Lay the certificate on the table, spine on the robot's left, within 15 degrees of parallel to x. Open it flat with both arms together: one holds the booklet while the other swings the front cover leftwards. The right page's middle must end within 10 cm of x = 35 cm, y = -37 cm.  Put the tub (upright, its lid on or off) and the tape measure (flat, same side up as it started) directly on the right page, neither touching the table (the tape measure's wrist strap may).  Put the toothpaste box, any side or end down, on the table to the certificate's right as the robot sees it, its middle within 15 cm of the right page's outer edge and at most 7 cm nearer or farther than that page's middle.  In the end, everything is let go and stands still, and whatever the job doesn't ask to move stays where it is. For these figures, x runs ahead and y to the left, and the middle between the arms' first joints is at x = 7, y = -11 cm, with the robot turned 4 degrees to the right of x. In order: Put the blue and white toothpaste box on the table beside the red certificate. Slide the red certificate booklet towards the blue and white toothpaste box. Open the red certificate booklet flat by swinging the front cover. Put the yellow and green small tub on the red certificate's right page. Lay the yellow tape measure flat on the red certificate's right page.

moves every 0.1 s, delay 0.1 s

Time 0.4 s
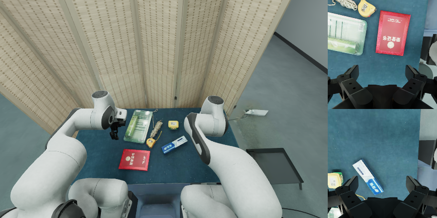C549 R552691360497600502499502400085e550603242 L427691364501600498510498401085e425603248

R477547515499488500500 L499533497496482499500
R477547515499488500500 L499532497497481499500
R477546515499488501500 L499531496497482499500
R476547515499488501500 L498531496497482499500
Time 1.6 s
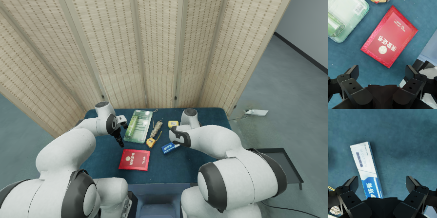C549 R533729372500600501532501405085e549596278 L425715360509598485557482420085e428598264

R476546519498488500500 L499532496496481499500
R475546520499487500500 L499533495496481499500
R477543520499488500500 L498532495496482499500
R479539518499488499500 L498535494495480500500
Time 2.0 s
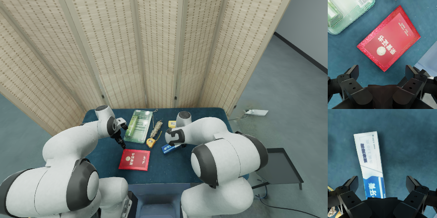C549 R527739376499600500540501408085e547598291 L425722359513598482569478431085e428597270

R481535518499488499500 L497539494495477500500
R486524514499491499500 L497542494494475499500
R491516509500494500500 L497545493493474499500
R496509506500496500500 L497545493493474499500
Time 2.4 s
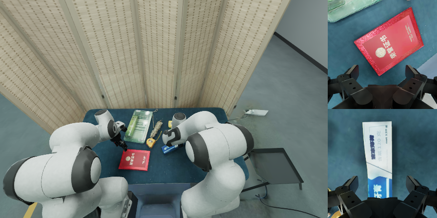C549 R522748379500600499548499412085e544601303 L425733357520596480583473451085e426596281

R498505504500497500500 L496545493493474499500
R499503502 L497533495495481500500
R499503502 L496531495495482500500
R499504501 L496527496496483500500
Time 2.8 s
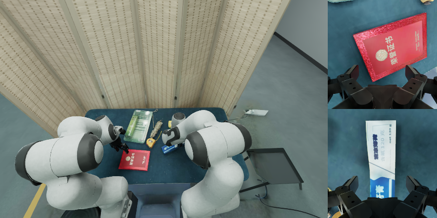C549 R522748380499600499548500413085e544602304 L425744355525594478591469472085e425597292

R499504501 L496526497497483500500
R499504500 L496520498498487500500
R499504500 L496518498498489500500
R499504500 L496516498498490501500
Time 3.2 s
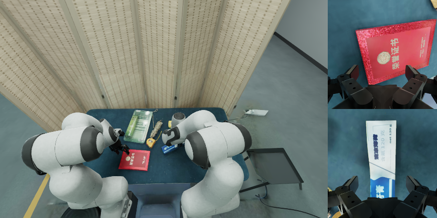C549 R522748380499600499548500413085e544602305 L424750354529593478593467485085e423598299

R499504500 L496514499498490501500
R499504500 L496514499498491501500
R499504501 L496513500498492500500
R499503501 L496513500499492500500
